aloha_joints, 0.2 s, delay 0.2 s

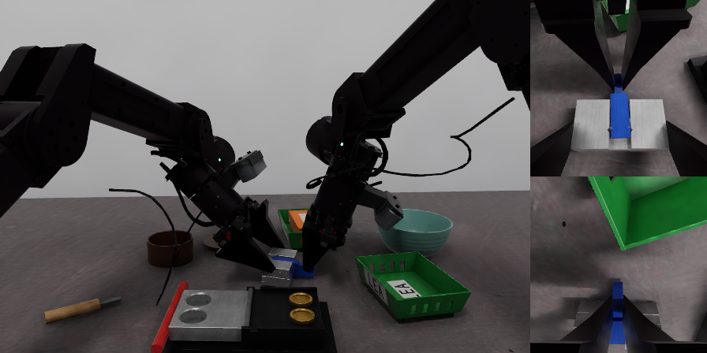R joints 20 121 89 -45 -16 126, 402 -103 26, 8 34 -94, -97 24 0, 7. L joints -28 148 128 -59 45 75, 416 -51 32, -21 -70 -68, -96 29 0, 74. Camera -224 4 307, 97 -7 -23, -7 -100 0
[-0.492, 2.577, 2.242, -1.025, 0.781, 1.301, 0.81, 0.352, 2.110, 1.553, -0.792, -0.286, 2.196, 0.08]

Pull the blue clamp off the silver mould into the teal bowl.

[-0.475, 2.572, 2.238, -1.031, 0.756, 1.303, 0.67, 0.321, 2.098, 1.544, -0.843, -0.220, 2.180, 0.00]
